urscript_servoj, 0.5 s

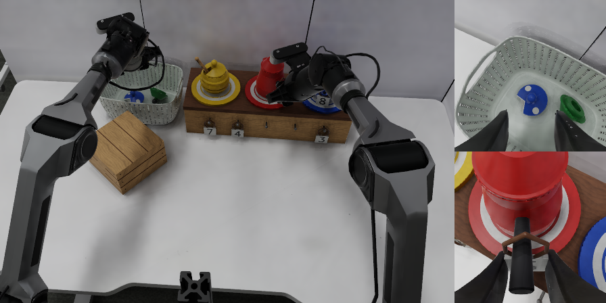R joints 16 125 -107 10 43 -21, 538 -129 151, 50 29 -82, 51 -86 0, 29. L joints -10 137 -134 25 64 -45, 586 248 164, 51 26 -82, 45 -89 0, 34. Camera -205 -59 891, 61 5 -79, 9 -100 0
servoj([0.2822, 2.1742, -1.8675, 0.1825, 0.7457, -0.3675]) # right
rq_move(181) # right
servoj([-0.1750, 2.3915, -2.3342, 0.4307, 1.1236, -0.7921]) # left
rq_move(169) # left

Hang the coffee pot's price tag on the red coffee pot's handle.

servoj([0.2862, 2.1742, -1.8675, 0.1825, 0.7458, -0.3623]) # right
rq_move(138) # right
servoj([-0.2277, 2.3197, -2.2082, 0.4786, 1.0644, -0.8492]) # left
rq_move(166) # left
